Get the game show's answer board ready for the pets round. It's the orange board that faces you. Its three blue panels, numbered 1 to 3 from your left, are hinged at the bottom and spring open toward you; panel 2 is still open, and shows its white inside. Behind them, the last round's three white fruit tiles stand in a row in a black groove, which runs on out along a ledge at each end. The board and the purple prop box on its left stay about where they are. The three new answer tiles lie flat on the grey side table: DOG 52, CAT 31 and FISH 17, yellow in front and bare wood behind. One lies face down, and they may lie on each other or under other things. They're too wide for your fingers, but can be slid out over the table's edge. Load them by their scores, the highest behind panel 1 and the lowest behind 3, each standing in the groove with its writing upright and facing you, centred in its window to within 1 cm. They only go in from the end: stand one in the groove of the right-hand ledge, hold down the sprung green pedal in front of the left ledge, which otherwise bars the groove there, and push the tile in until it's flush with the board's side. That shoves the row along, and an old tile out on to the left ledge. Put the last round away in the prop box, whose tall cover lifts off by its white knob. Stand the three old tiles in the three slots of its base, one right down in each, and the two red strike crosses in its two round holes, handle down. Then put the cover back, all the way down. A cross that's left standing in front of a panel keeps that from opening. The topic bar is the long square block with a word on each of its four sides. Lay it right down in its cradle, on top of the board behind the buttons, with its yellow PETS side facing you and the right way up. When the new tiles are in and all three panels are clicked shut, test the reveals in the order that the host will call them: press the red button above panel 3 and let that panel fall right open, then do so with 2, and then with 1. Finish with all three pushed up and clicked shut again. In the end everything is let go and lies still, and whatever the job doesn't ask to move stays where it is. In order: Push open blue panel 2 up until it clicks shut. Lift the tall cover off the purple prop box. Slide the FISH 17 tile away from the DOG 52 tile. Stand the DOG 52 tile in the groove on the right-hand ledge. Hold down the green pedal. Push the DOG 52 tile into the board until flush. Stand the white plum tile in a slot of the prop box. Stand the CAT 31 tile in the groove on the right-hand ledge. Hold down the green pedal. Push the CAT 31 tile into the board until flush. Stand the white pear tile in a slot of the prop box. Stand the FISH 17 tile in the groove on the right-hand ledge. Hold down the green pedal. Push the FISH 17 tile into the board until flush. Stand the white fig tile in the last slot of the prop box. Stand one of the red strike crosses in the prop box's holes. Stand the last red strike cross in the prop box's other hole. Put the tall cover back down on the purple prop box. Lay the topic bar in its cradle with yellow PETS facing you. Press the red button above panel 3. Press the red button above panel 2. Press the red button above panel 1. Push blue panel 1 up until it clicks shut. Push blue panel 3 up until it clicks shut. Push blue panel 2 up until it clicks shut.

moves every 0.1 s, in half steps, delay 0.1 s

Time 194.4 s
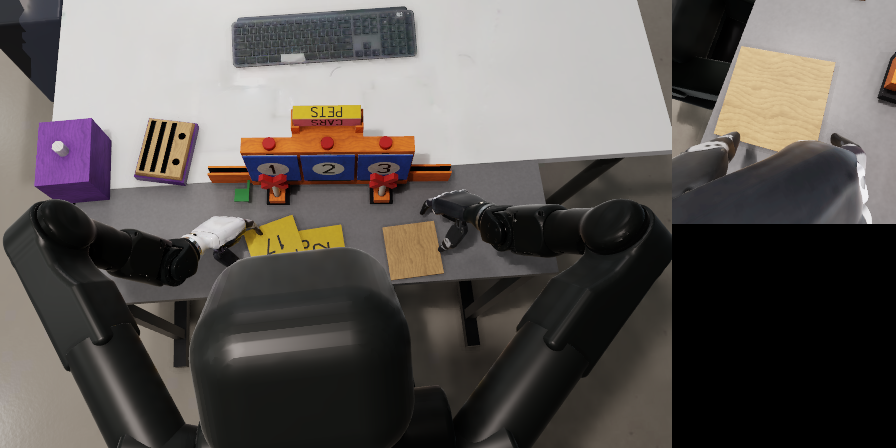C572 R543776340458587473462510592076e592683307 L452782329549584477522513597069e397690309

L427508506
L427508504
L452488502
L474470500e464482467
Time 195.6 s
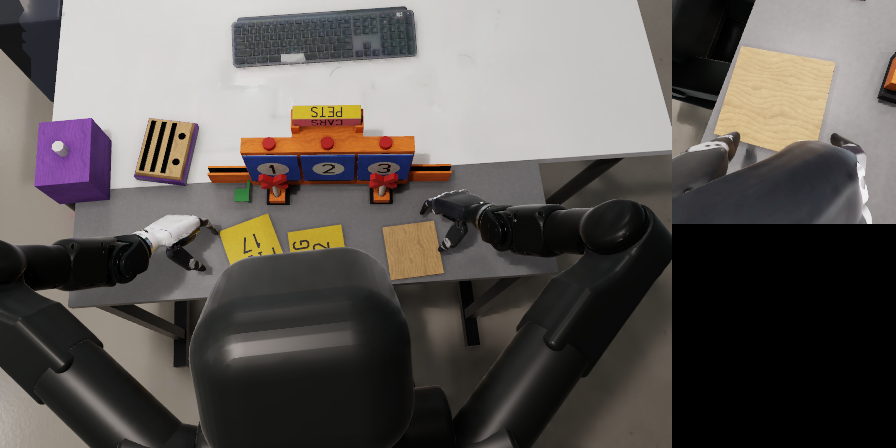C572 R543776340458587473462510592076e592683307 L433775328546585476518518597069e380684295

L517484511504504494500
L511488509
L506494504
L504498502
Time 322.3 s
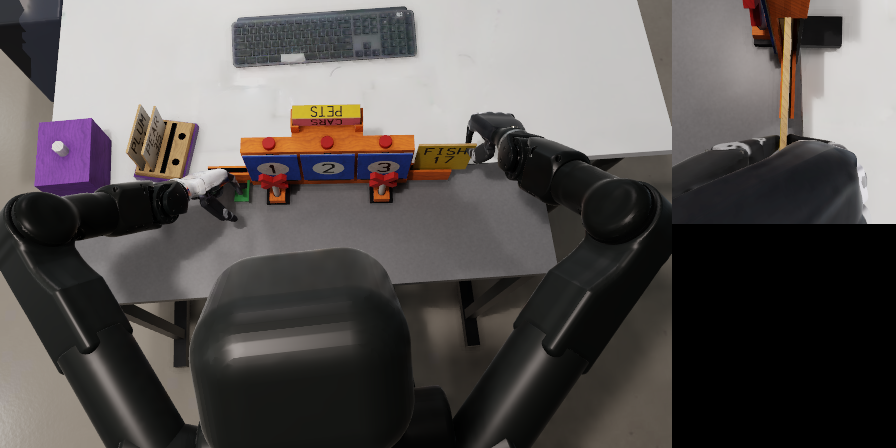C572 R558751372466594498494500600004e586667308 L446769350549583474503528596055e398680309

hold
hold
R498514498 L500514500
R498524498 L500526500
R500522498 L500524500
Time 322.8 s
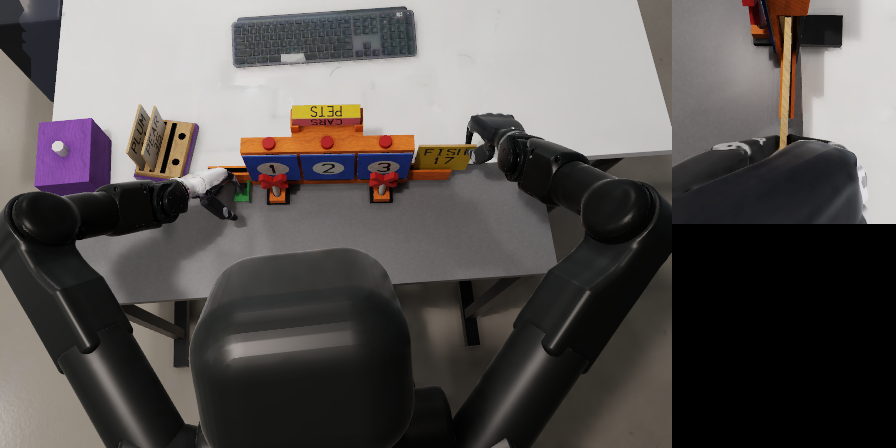C572 R557753372465594498494499600004e586668308 L447770351549584475503527596055e398681310

R502512498500500500525 L500526494
R500504500500500500525 L498522496
R500502500500498500515 L500522496
R500502498500498500505 L500516496
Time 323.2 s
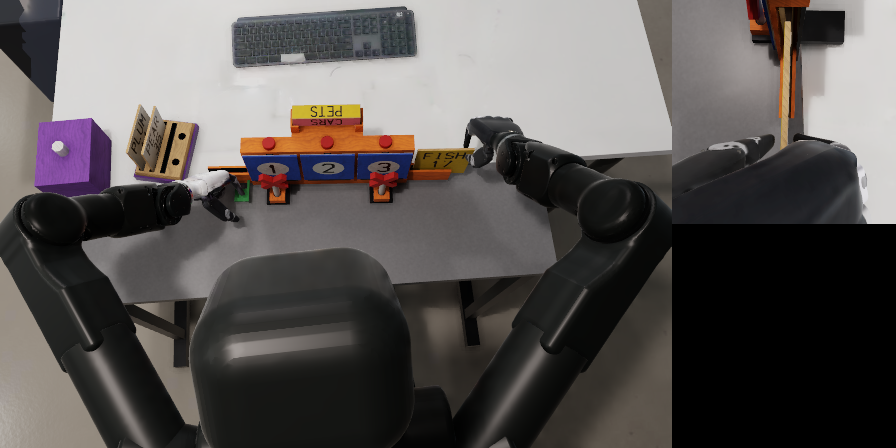C572 R557754372465594499494499600017e586669309 L447773351549583475503527596055e399683310

R500500498 L500516496
R502500498 L498516498
R502500500 L498520498
L498518496
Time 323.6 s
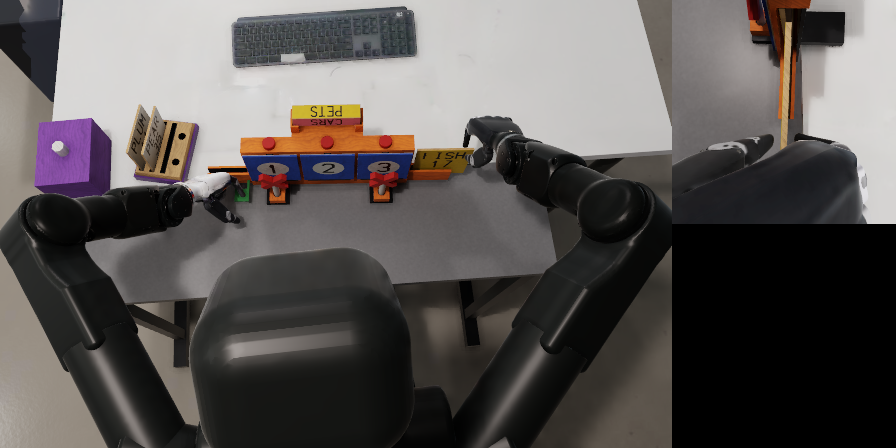C572 R557754372465594499494499600018e586669309 L447776351549583475503527596055e399685311

L500512496
L500506496
L500504498
L498504498
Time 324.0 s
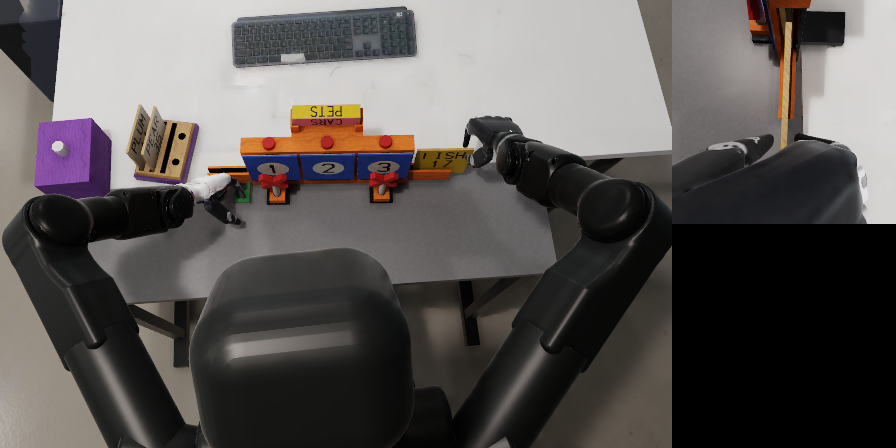C572 R557754373465594499493499600018e586669309 L447777351549583475503527596055e399686311

L498504496
L498502496
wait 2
R514474501500502502500
R530448500
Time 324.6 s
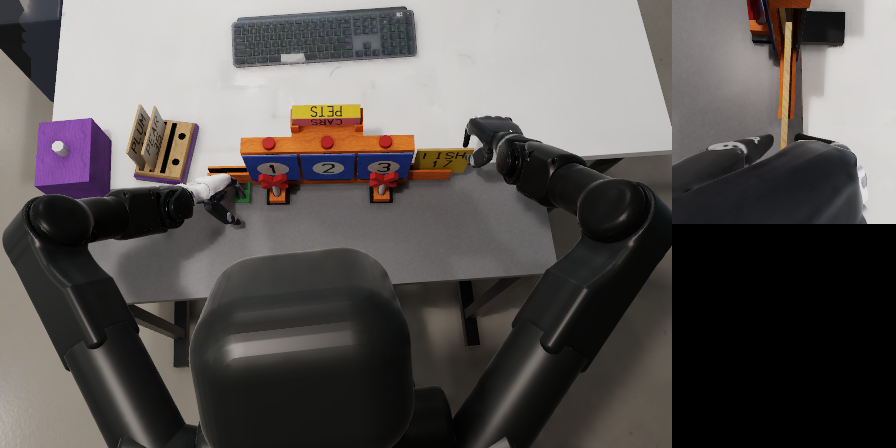C572 R557754372465594497493500600018e587669308 L447777351549584475503527596055e399687311

R548470504505514512492
R560506505508524523492
R546556496502526524490
R529582490500524522491
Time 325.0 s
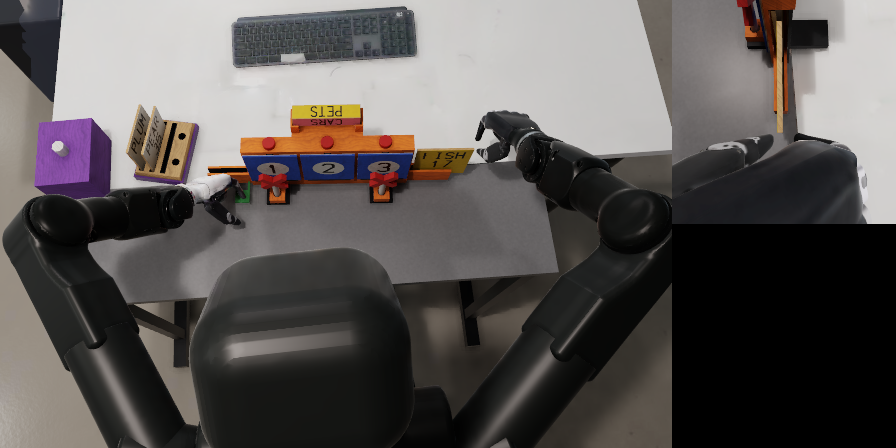C572 R564750373456590504502496600014e591670305 L447778351549584475503527596055e399687311

R511578491499518518500
R496582494499516518496
R492582501500518520500e506582504
R490572497499514516500e504570502
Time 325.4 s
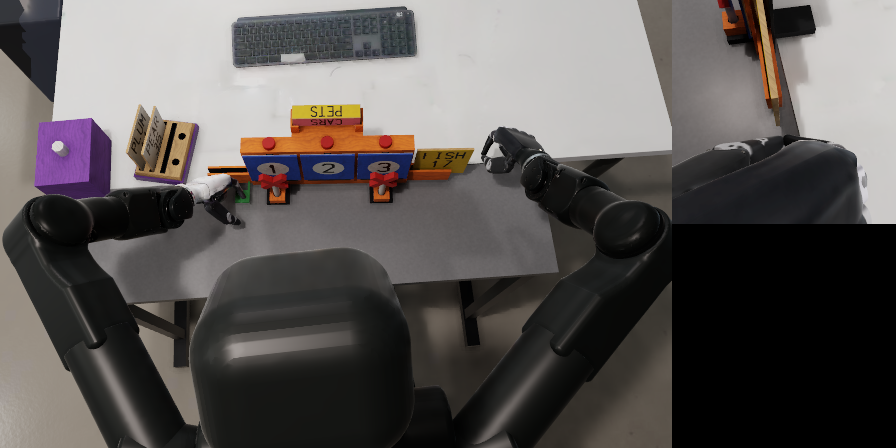C572 R566764374444582514517495598000e594682305 L447778351549584475503527596055e399687311

R477546490497510508500
R458520493
R432504499
R420498500
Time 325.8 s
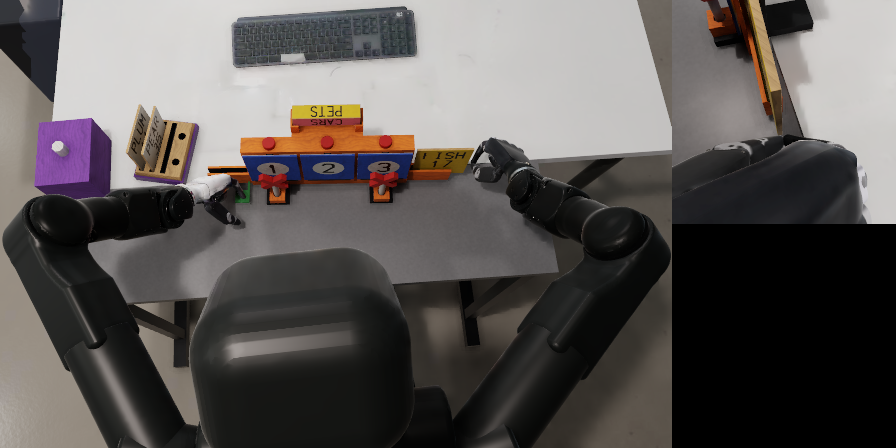C572 R561771373443580516522496597000e592688307 L447778351549584475503527596055e399687311

R418496502
R414496501
R418496502
R420494500500494504500
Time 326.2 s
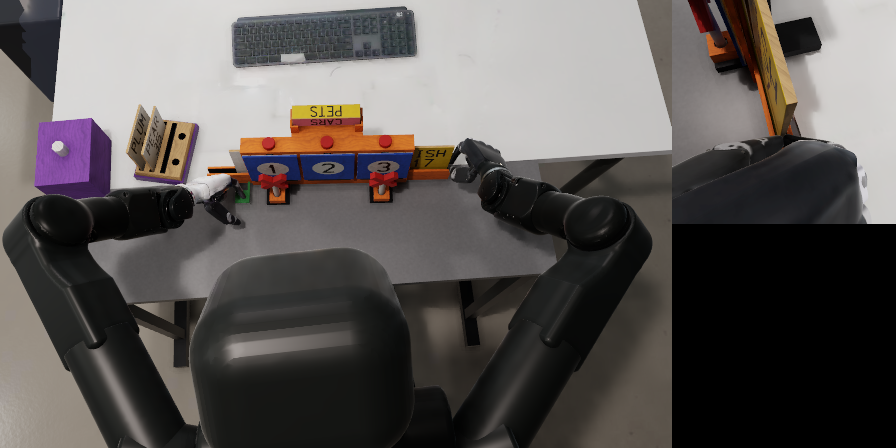C572 R551771373444581517523496597000e588688310 L447778351549584475503527596055e399687311

R432494501
R462496501
R470496500e471488516
R464496499e466486519
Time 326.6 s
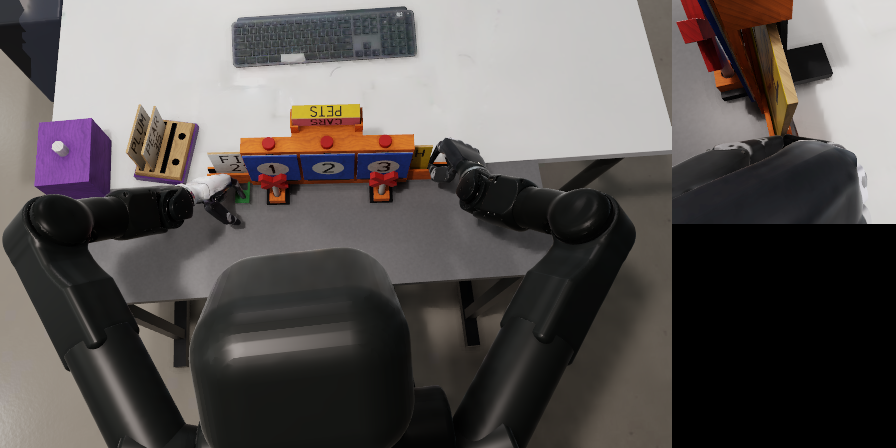C572 R542771373443580516523497597000e583689313 L447778351549584475503527596055e399687311

R458496501
R454494500502494504500
R460494499500496504500
R474496500e477490512
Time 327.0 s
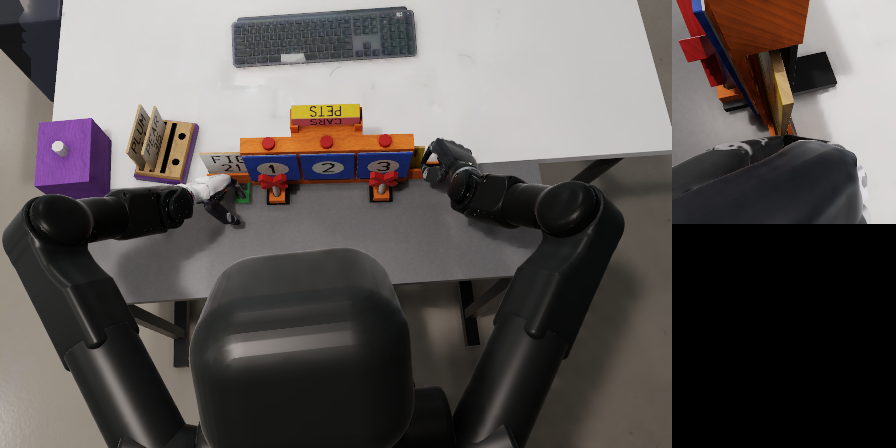C572 R536771373442580515521497598000e578687316 L447778351549584475503527596055e399687311

R482498501e475488512
R478496502
R476496500
R482498499
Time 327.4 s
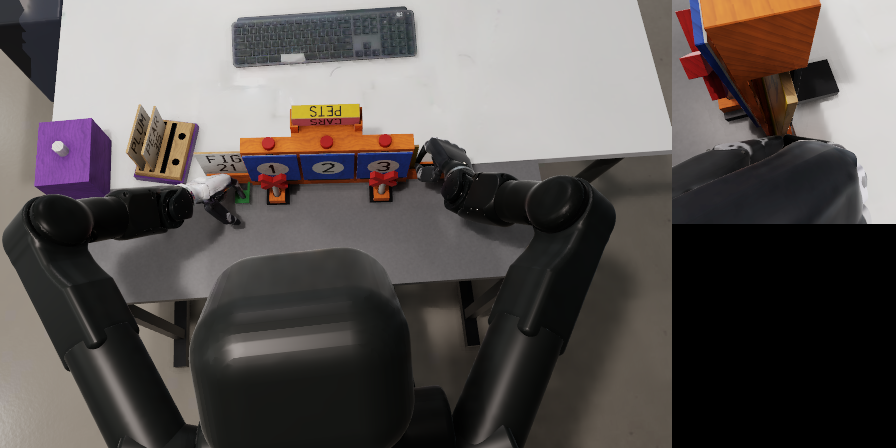C572 R536771374443581516523497597000e576686317 L447778351549584475503527596055e399687311

R482498499
R482498499
R482498499
R482498499
R482498499
R482498499
R482498499
R482498499
R482498499
R482498499
R482498499
R484498499
R484496501
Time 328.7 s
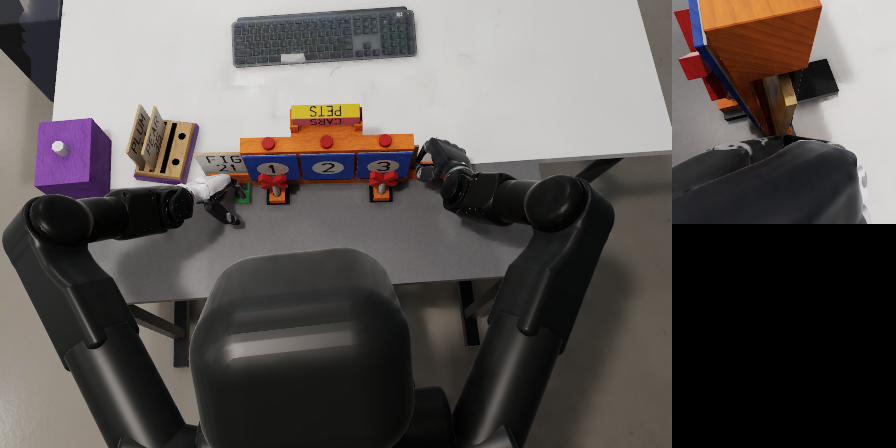C572 R535771374443581516523496597000e576686317 L447778351549584475503527596055e399687311

R498488502 L500502500
R510482503500496504500
R520480506 L500504500
R525486508502500500500
R512492505
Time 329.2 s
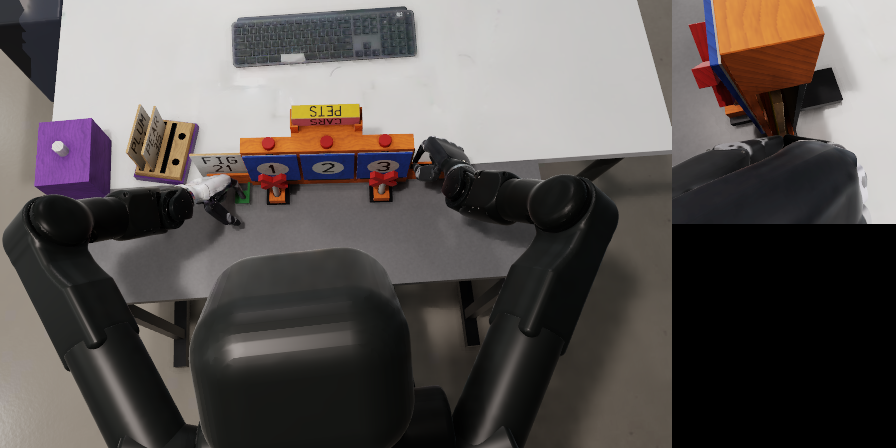C572 R535769373441579514519498598000e576685317 L446778350549584475503527596055e399687311

R496498502
R490500501
R490500503e483494507
R490502501e481494509
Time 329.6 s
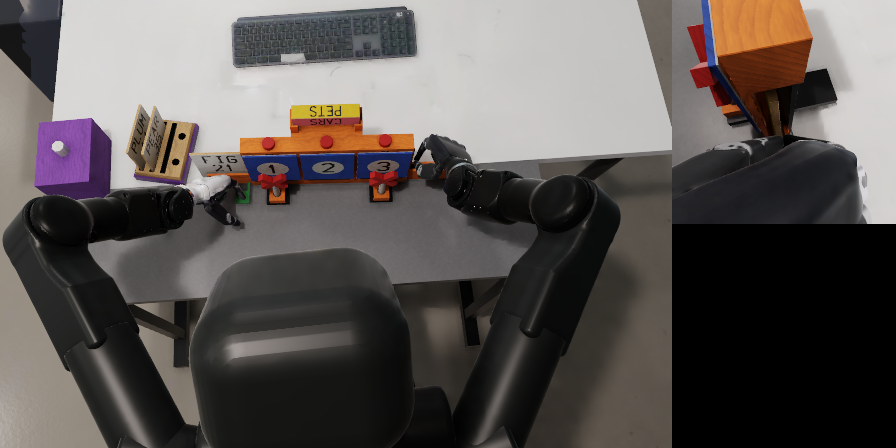C572 R534768374441579515520497598000e576684317 L446778350549584474503528596055e399687311

R488500501
R490498501
R494498500
hold
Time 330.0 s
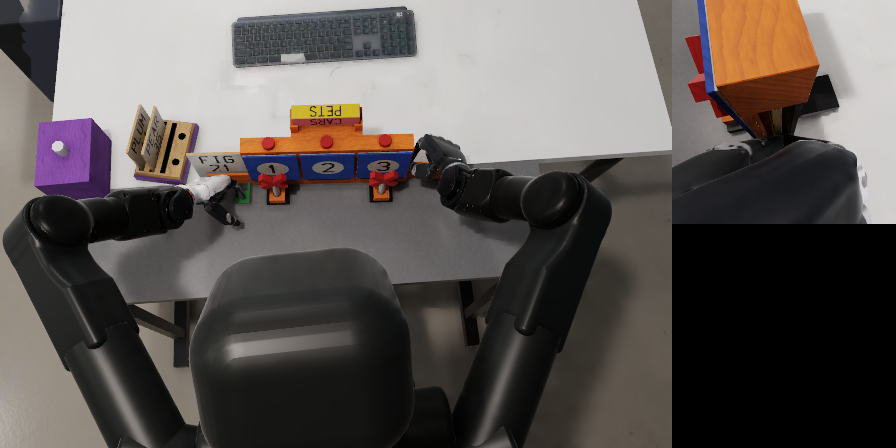C572 R532768374441579515520496598000e574684318 L446778350549584475503528596056e399687311

hold
hold
R523480494 L502472500
R543458487500498502500 L502444500
R545448467501492512514 L490426497502500498496
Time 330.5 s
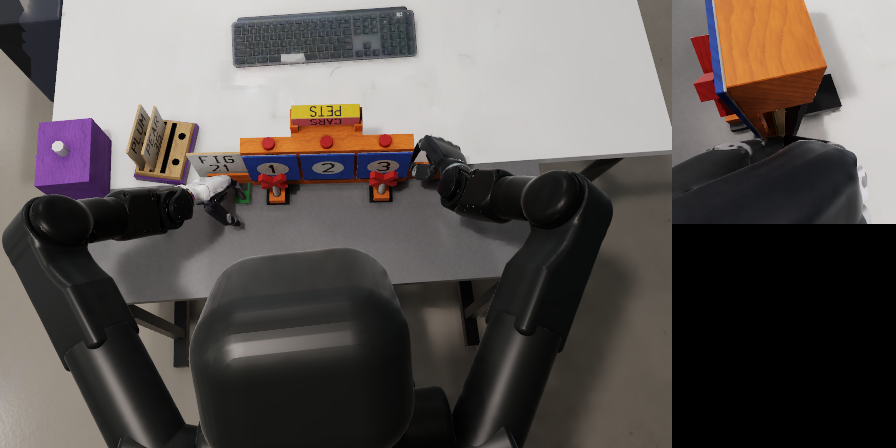C572 R533767373441579513519497598000e575682317 L447776350549583474504528596056e399686310

R546450455505490518513 L478420498504496494500
R540464449501492518508 L474430494504496494500
R540468447501492518516 L470432504506496494495
R537464443500490520516e579496436 L467428513509498493495
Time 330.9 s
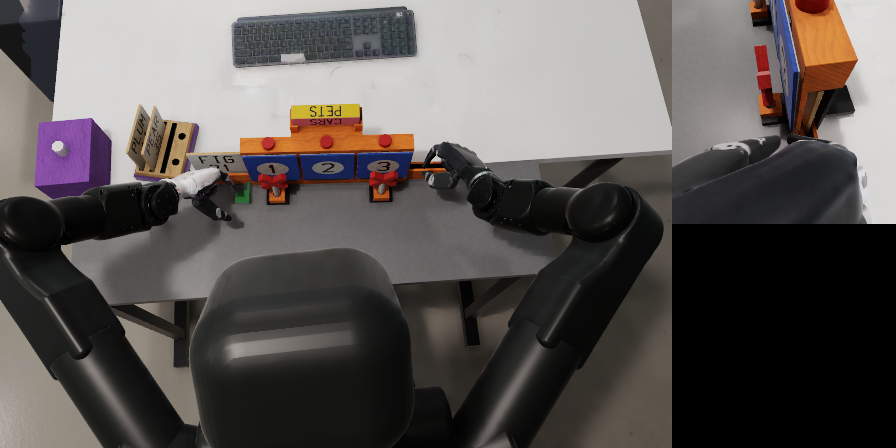C572 R538757363430571508509497600012e589677308 L443763349552582476504525597055e393676305

R536468447500492520510e575500436 L465434517509498493500
R540470445500492522517 L462438527509496493492
R539470439500490522516 L461440537509496491492
R536474445501492518510 L461444541509496493500
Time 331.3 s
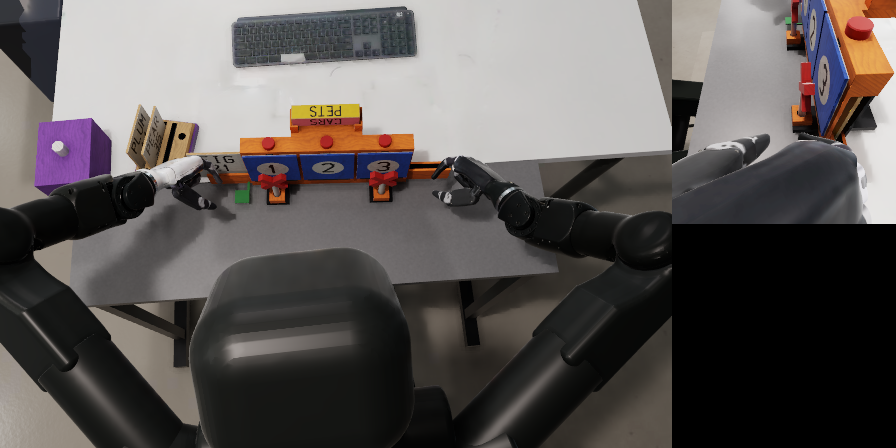C572 R542751353421561502500497600027e599676298 L438753351556580479505522597046e389671301

R538474445501492518505e558510428 L458456547509498493494
R535474443498490520500e556516426 L462464551511498491494e483518489
R536476447499494518500 L462474551511496491500e483526491
R531490466499498510500 L472490528504496494500
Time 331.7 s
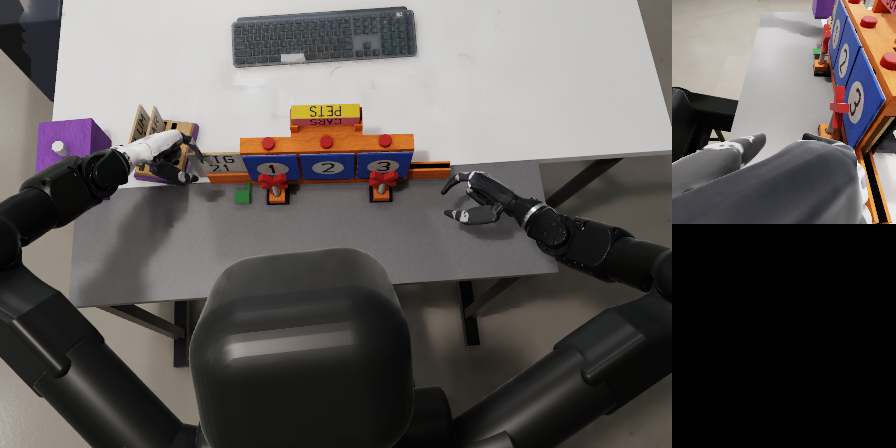C572 R546744342413549495492496600032e608677288 L431745361560578485505515599037e386671298

R519498485 L478506520502496496500
R510502497e516516479 L484512521502498496500
R506502498e514518479 L482516521502498496500
R508506497 L491516515e494536502
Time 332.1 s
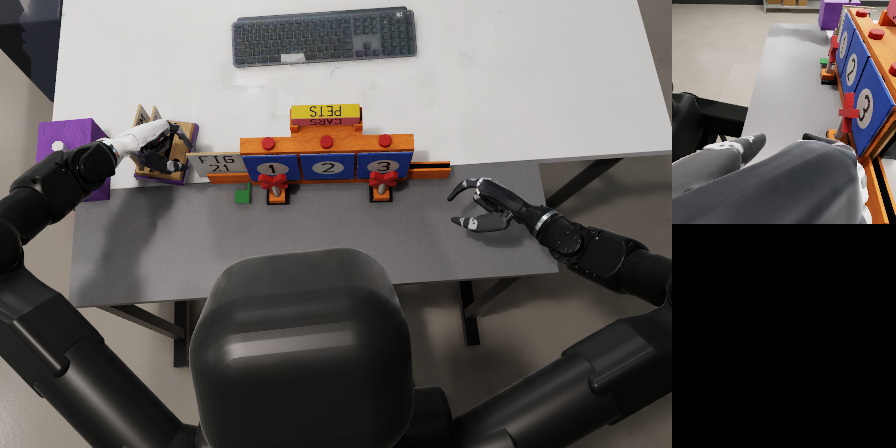C572 R548742340411546493490495599032e612678283 L426746366563577489503512599037e385676298

R512510495 L493512513500500496500e492534499
R510508497 L491512511
R506502500 L489512509500498496500
Re509516485 L495510510
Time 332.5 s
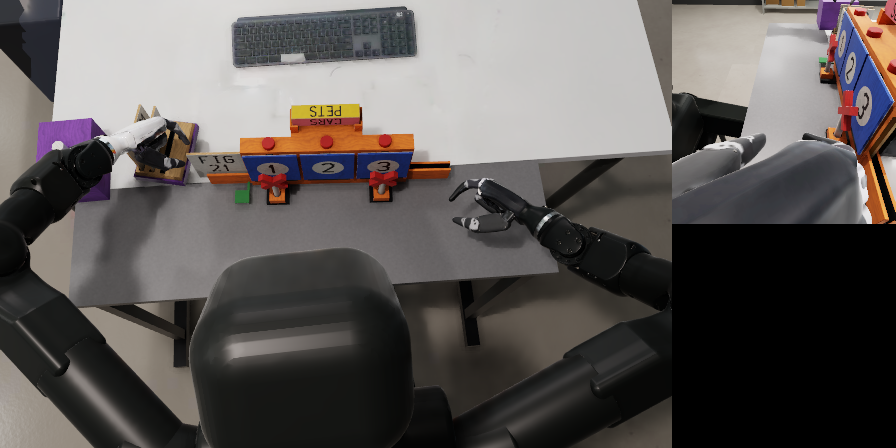C572 R549743339411546494491496600032e613679281 L424748368564576489503511599037e385681299

Re511518485 L497508510
R504502498 L497506508
R502506496 L502502504e492518495
L504498500e491516493
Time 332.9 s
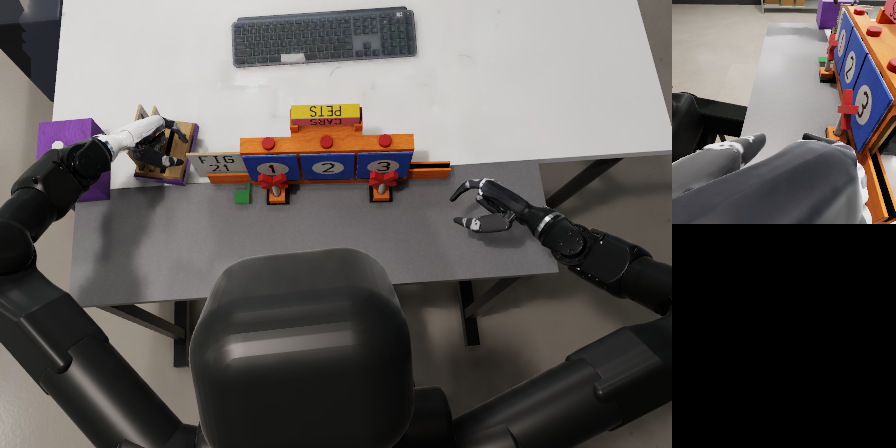C572 R549743339412546494491496600032e614681280 L424749370564576489505510599037e385683299

hold
L494500498
L496500500
hold
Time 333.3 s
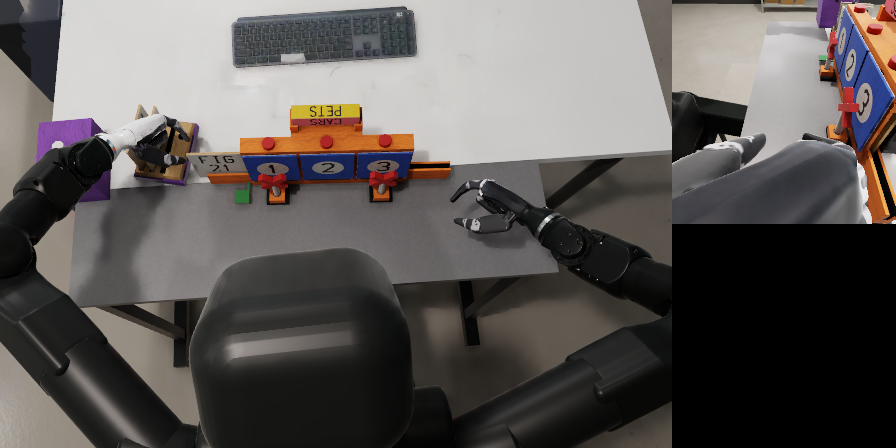C572 R549744339412546494491496600032e614681280 L424749370565575489504510599037e384685299

hold
hold
hold
hold
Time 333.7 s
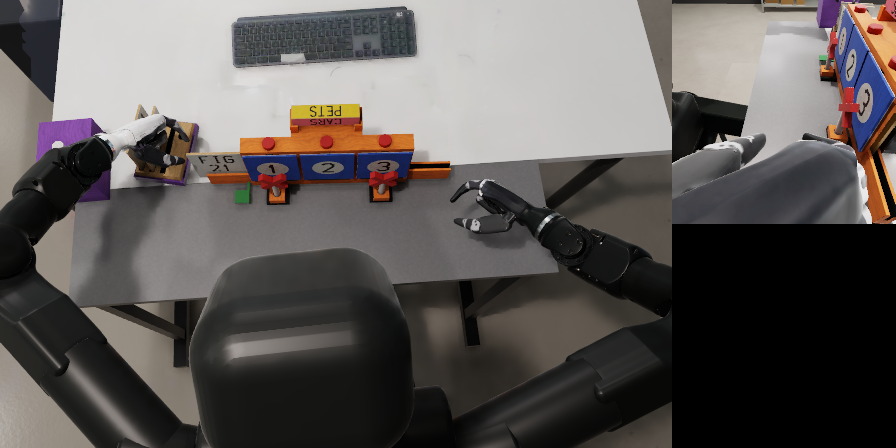C572 R549744339412546494491496600032e614681279 L424749370565575489504511599037e384685299

hold
L508512497502500500495
L518524495502500500495
L527534494500502500494
L531536494
L524526496500502500472e504524504
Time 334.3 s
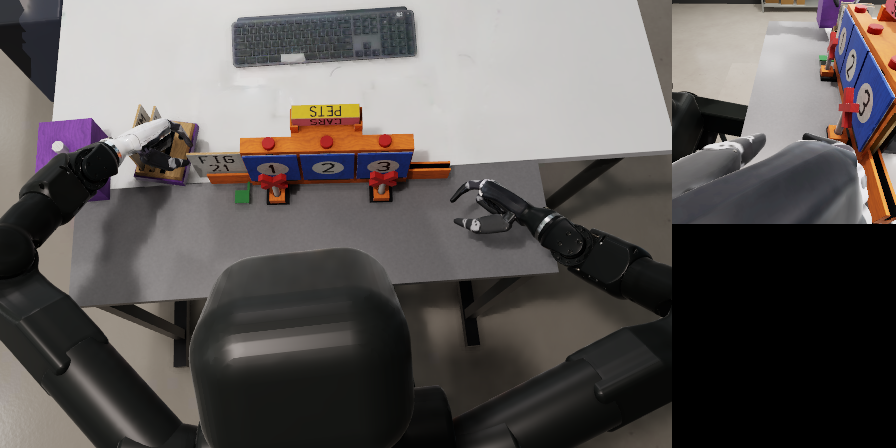C572 R549744339412546494491496600032e614681279 L427753370565575490503510599029e384687299

L514512497500502500474e500516500
L506502498
L504502500
L504502500
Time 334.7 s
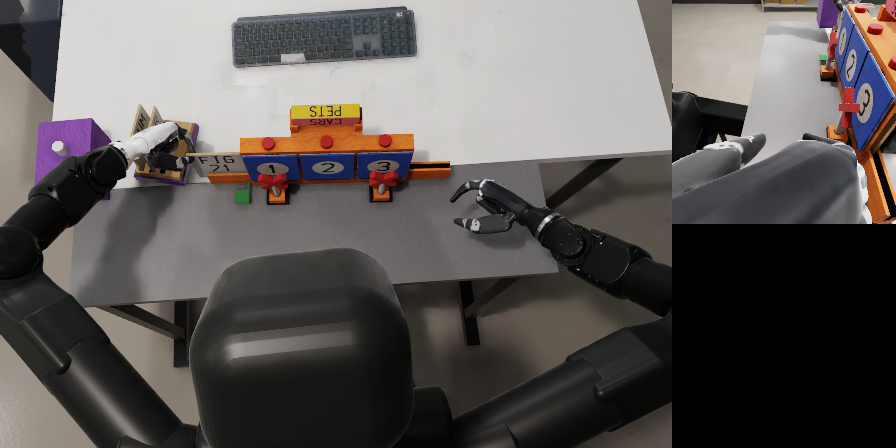C572 R549744339412546494491496600032e614681279 L428755369565576490504510599004e385689300

L504502498
L498484498
L490466499
L488442499
L490424499
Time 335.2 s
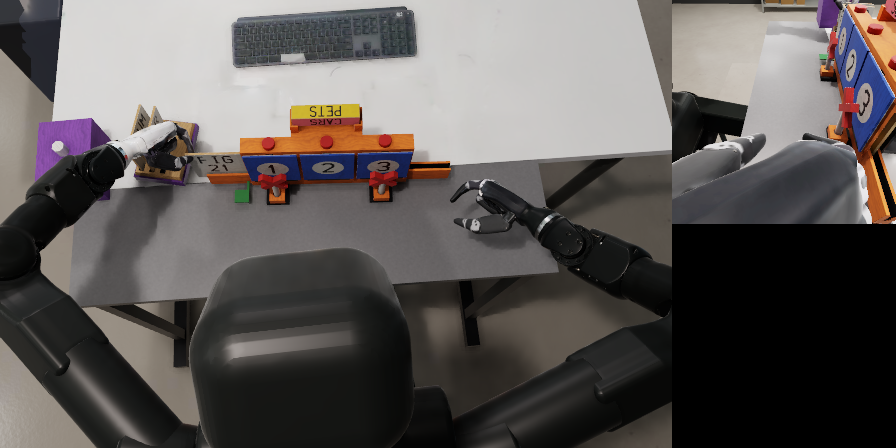C572 R549744339412546494491496600032e614681279 L427751369564576489504511599004e384687299

L496442502
L500468506e493492491
L500488504e496504496
L500494502
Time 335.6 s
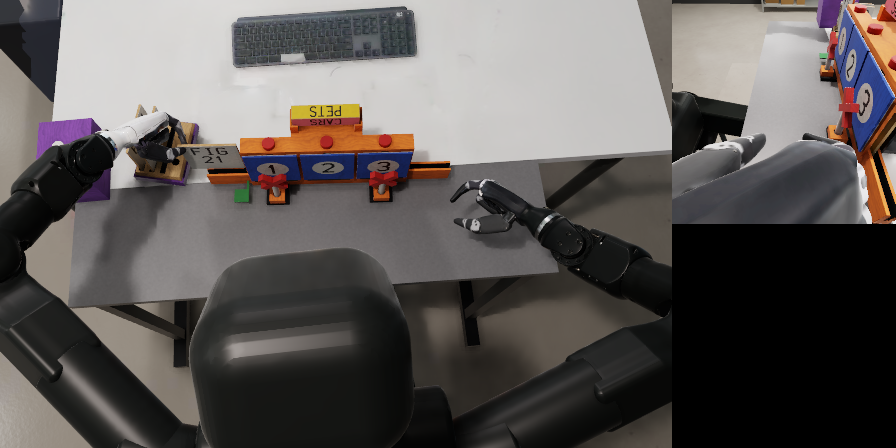C572 R549744339412546494491496600032e614681279 L427744369565575490504510599004e383683297

L494500500
L496498500
hold
hold
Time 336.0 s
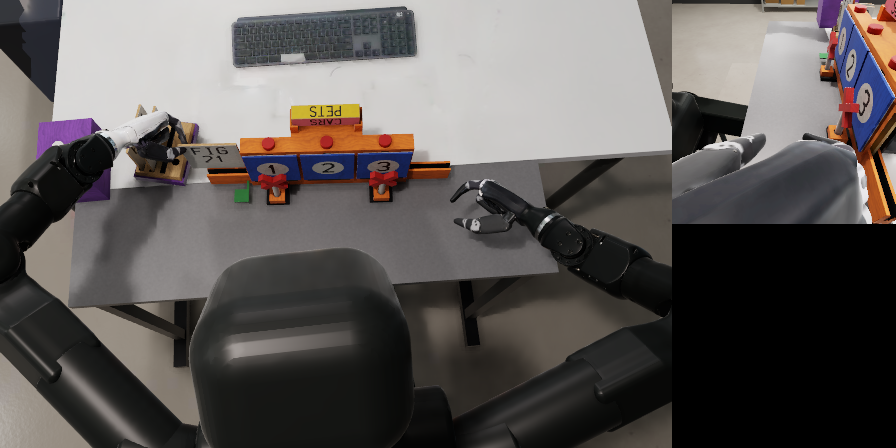C572 R549744339412546494491496600032e614681279 L427744369565575489504510599004e382683297

hold
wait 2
L492500503500484500500
L483498507498468498500
L482496505498462496500
